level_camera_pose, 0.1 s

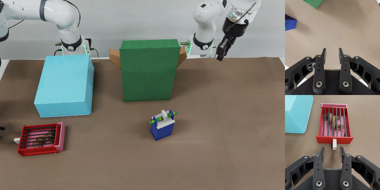R -564 798 382, 70 71 5, 12 -5 -99, 41. L 322 571 612, 0 100 0, 62 0 78, 34. Camera 889, 2 81 59, 100 -2 0
R359699345570571505512495401041 L581643403500600500562500578034

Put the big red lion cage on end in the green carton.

R361707344573567509513499401040
